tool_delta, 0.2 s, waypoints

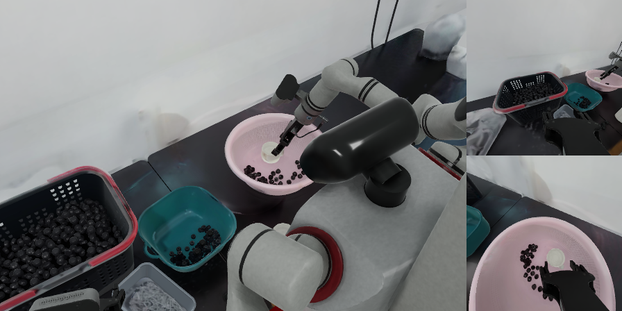R 136 999 957, -38 91 16, 40 1 92, 63. L -249 814 398, -18 56 81, 98 2 21, 63. Camera 1074, 0 74 67, 100 0 0

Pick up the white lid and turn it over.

R500499503500500500500
